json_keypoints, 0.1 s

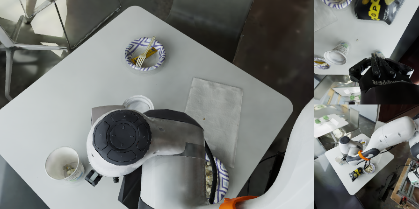R 684 329 148, 26 -1 -97, 8 100 1, 8. Camera 503 401 765, 23 -39 -89, -86 -51 1
{"arm": {"points": [652.6, 329.5, 264.4, 682.5, 314.7, 148.3, 684.8, 342.4, 148.7]}}

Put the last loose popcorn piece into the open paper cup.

{"arm": {"points": [704.3, 347.7, 266.7, 749.0, 350.2, 154.9, 743.5, 369.6, 154.9]}}
